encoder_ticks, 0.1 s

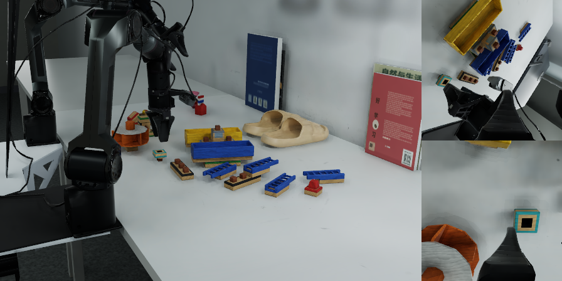R joints 48 109 -80 -2 63 56, 250 -22 74, 2 -1 -100, -11 -99 1, 49. L joints -9 90 -79 -51 63 -31, 349 88 251, 24 -74 -62, 48 -46 74, 49. Camera -200 -1169 451, 44 84 -30, 89 -46 1
2593,3287,1134,2026,2766,2684,49,1950,3077,1146,1468,2770,1694,49

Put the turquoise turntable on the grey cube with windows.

2593,3285,1140,2035,2762,2682,49,1964,3087,1133,1437,2806,1656,49
